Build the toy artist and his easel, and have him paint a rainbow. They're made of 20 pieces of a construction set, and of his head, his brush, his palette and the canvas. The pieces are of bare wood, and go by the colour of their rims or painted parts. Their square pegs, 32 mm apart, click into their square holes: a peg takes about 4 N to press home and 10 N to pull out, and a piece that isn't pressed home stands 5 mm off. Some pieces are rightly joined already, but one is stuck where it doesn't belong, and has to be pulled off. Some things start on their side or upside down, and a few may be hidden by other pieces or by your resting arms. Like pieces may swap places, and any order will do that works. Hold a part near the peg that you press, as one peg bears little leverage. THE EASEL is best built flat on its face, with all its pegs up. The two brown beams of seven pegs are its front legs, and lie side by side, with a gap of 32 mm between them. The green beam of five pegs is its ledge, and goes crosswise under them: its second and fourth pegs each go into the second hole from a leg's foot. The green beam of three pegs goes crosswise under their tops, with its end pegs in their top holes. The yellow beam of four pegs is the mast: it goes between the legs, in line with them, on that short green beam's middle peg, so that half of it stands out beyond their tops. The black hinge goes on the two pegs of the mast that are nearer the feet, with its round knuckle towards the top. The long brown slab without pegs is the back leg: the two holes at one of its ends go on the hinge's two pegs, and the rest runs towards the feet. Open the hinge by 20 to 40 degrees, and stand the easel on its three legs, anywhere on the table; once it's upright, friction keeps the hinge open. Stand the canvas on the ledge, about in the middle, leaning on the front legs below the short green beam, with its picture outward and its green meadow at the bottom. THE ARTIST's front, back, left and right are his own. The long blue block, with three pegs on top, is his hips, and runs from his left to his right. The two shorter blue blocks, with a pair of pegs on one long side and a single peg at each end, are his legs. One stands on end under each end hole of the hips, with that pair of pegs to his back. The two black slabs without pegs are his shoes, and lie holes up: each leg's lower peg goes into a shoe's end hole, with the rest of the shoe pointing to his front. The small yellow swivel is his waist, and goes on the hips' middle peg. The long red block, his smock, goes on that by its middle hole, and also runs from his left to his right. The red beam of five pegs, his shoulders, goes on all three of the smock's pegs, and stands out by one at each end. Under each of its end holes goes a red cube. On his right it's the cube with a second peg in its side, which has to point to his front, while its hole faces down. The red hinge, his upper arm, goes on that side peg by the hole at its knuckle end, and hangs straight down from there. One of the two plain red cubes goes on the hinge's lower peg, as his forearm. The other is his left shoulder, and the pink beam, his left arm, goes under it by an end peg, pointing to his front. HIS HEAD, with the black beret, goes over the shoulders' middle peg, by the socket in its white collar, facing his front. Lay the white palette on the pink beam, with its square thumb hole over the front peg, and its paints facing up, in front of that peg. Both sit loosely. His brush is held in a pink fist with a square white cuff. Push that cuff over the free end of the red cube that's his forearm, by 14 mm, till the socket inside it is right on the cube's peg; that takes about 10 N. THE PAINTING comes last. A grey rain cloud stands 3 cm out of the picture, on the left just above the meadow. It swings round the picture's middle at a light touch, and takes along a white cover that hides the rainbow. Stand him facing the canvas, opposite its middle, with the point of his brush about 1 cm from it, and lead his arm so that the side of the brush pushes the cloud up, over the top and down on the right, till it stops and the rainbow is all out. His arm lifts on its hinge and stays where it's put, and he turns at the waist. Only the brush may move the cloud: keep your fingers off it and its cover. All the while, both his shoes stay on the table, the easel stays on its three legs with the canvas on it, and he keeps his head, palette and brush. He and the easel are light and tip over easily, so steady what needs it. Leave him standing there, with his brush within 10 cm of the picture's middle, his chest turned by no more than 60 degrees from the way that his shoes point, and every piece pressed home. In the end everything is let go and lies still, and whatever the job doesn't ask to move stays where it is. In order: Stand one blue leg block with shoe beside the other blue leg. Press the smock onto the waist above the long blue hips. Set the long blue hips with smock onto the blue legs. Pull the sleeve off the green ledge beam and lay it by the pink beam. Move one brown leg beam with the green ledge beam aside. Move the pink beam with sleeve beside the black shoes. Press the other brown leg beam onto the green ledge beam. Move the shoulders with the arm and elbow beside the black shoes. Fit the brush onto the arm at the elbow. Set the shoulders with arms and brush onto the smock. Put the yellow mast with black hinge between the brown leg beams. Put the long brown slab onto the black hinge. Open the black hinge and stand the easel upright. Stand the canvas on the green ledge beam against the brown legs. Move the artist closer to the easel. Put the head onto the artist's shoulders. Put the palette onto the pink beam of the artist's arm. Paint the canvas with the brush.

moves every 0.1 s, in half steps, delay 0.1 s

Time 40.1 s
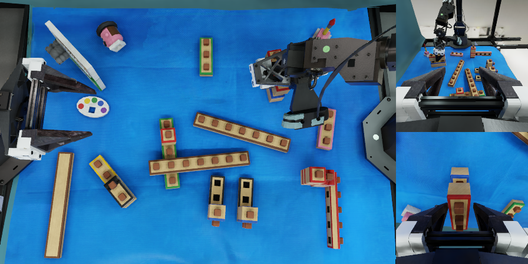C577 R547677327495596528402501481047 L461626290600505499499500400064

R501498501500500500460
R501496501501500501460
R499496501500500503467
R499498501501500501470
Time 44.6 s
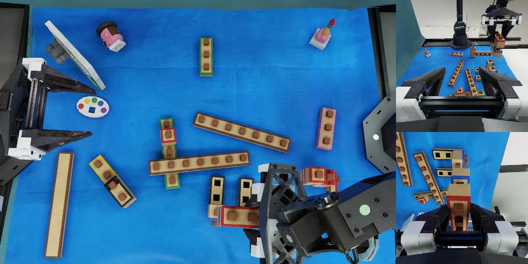C577 R523641249471596501497500400031 L461626290600505499499500400064

R488516490
R489518497500498503490
R490518504
R493520507501502499490
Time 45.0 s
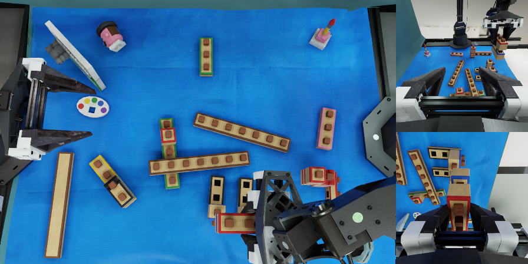C577 R522644247471596500500500400031 L461626290600505499499500400064

R494512505
R494512508
R493510507
R491514508501504501490
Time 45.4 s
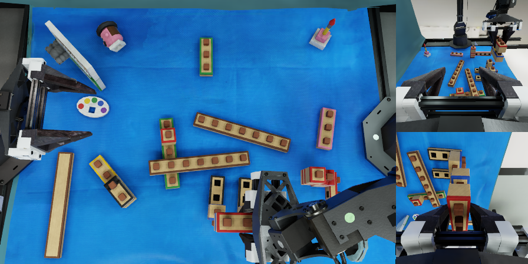C577 R522647248472596501499501400031 L461626290600505499499500400064

R493514510
R494508505
R494504505
R497502503
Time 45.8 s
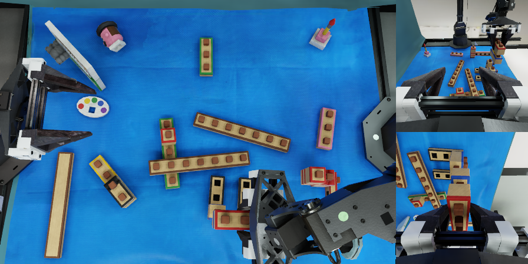C577 R521649249472596501499501400031 L461626290600505499499500400064

R496500504
R496500504
R496498504
R496498504
R497498503
R496498501
R496498501
R496498504
R496498501
R496498501
R494504505501504501490
R491512508
R491516508503506500490
R490516509503506500490
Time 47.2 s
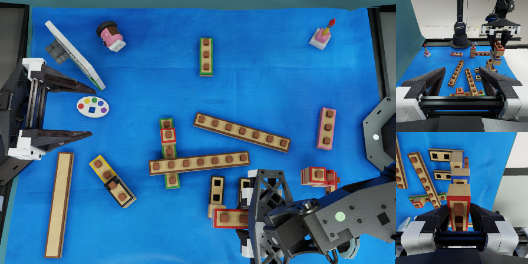C577 R521650249472596503497502400031 L461626290600505499499500400064

R491518508501506501490
R493518510501506501490
R493510507
R494510508
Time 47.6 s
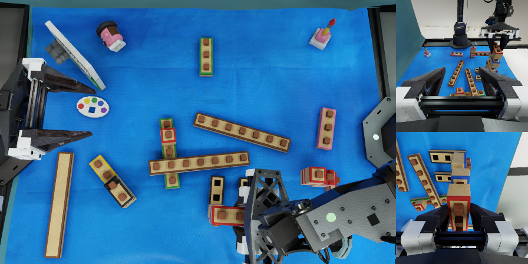C577 R520654250472596504495503400031 L461626290600505499499500400064

R493510507501504501490
R493508507
R494510505
R495512507500504500490
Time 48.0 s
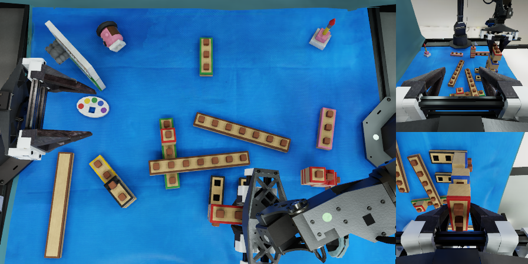C577 R520655251472596505494504400031 L461626290600505499499500400064

R500512506
R503510506
R501510507
R501510507
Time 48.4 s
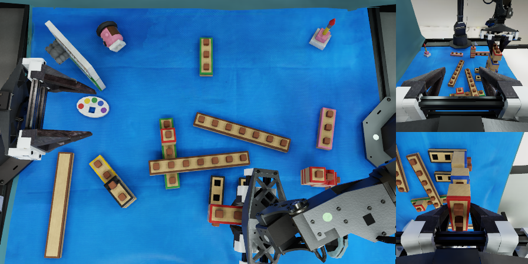C577 R519655251471596505493503400031 L461626290600505499499500400064

R501508507
R501510507
R501508507
R501510507
R501510507
R501510507
R501510507
R501510507
R501510507
R501510507
R501510507
R499478496499500501490
R495446486497496506490
R500430476495494507490
R504420463491492508490
R512428459491492508490
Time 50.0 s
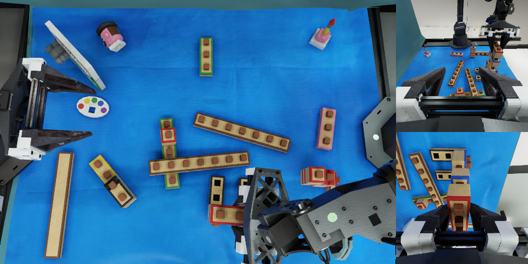C577 R520650250472596504494503400031 L461626290600505499499500400064

R513436461493492507490
R502468482496498504490
R493492498498502504490
R488506508500504503490
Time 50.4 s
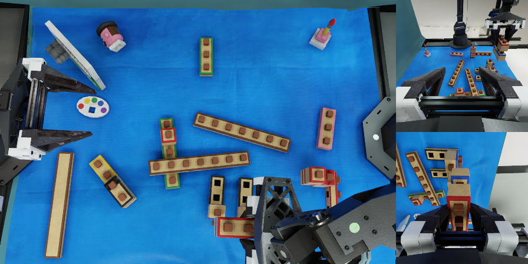C577 R522645246471596501496500400031 L461626290600505499499500400064

R488514511501506501490
R489518515
R490516512
R491510511500504500490
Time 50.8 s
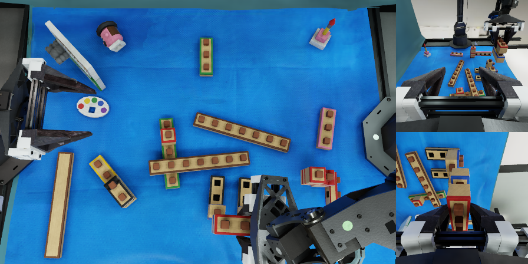C577 R521647247471596502495501400031 L461626290600505499499500400064

R494512511
R491512511501504499490
R491510511
R494506508
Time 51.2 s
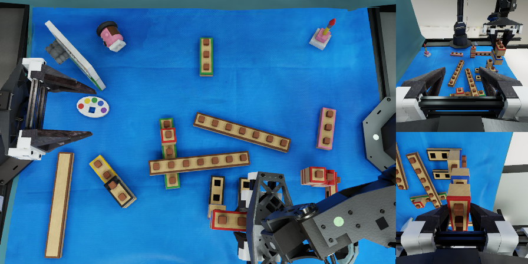C577 R520649248472596503493501400031 L461626290600505499499500400064

R498500504
hold
R497496503
R497496503
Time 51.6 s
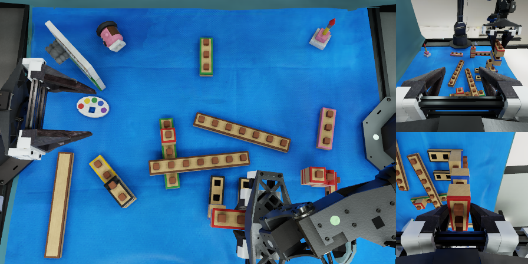C577 R520650249473596504493502400031 L461626290600505499499500400064

R499496501
R497496503
R496496501
R496492501
R497494503
R496494501
R496494501
R496494501
R497494503
R497494503
R497494500
R496504504
R495514510501504501490
R495516510
R495516513
R497514511
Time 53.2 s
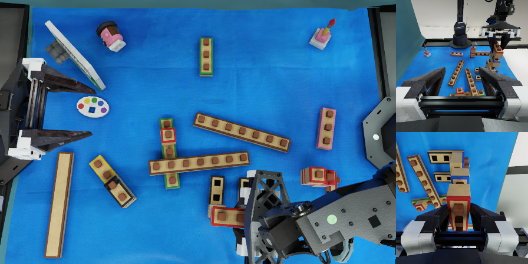C577 R520653250473596504492502400031 L461626290600505499499500400064

R497514511503502503490
R497512508
R497512508
R498512507
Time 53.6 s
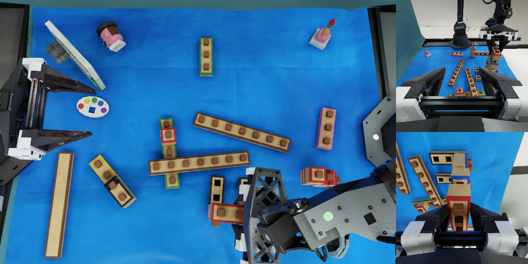C577 R520655251472596505492503400031 L461626290600505499499500400064

R498512507
R502512509
R504508507502502496490
R504510507
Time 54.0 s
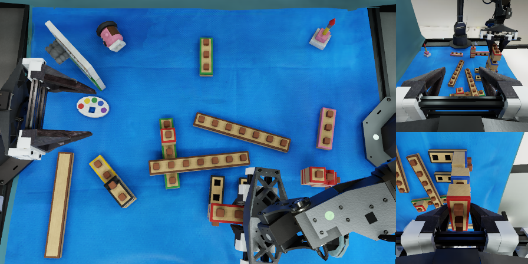C577 R520655251470595505492503400031 L461626290600505499499500400064

R504510507
R504512507
R502510509
R503510506
R503510506
R502510509
R503510506
R502508509
R504510507
R503510506
R502510509
R503510506
R500482497499500501490
R498452489497498506490
R496438481500494508490
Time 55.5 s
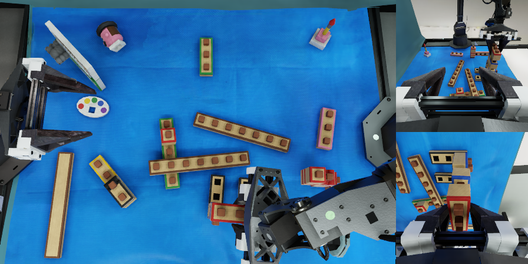C577 R520655251471596505492503400031 L461626290600505499499500400064

R497424479500490511490
R501426475501486513490
R504430475500484511490
R498464486498492507490
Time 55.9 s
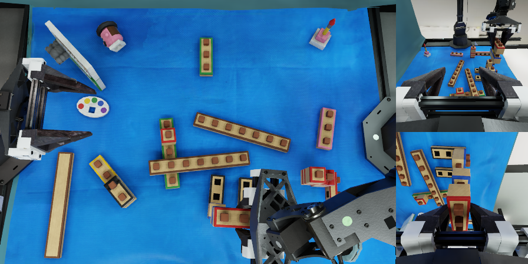C577 R521647249469595505497504400031 L461626290600505499499500400064

R494492497497500503490
R491508502499504501490
R493516507
R493518510499504499490
